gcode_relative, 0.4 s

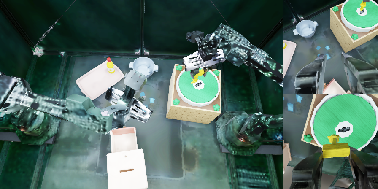R 152 -224 289, -2 4 -100, 37 -93 -5, 42. L 32 -9 324, 66 -38 -65, -50 -87 0, 27. Camera -232 -27 927, 41 2 -91, 5 -100 1

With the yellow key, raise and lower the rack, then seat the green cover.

T1 G91 G1 X-8.3 Y42.2 Z12.3 A-1.6 B10.2 C-12.2 S0.0
T2 G91 G1 X0.0 Y0.0 Z0.0 A0.0 B0.0 C0.0 S27.7
